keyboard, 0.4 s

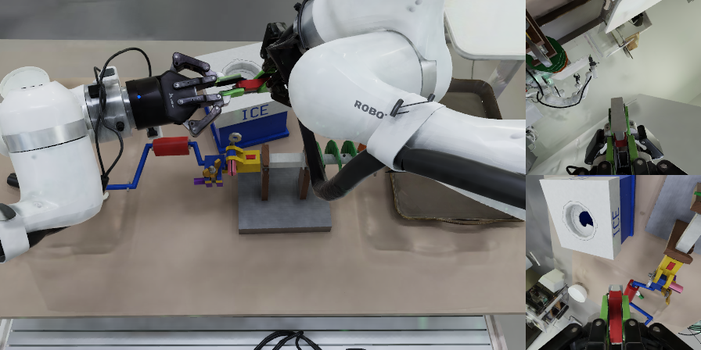R 11 548 499, -42 85 30, 26 43 -86, 14. L -36 534 478, 95 5 31, -26 -43 86, 13. Camera 858, 1 86 51, 100 -2 0

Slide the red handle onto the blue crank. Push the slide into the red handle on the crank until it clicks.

R> z13 L> x13
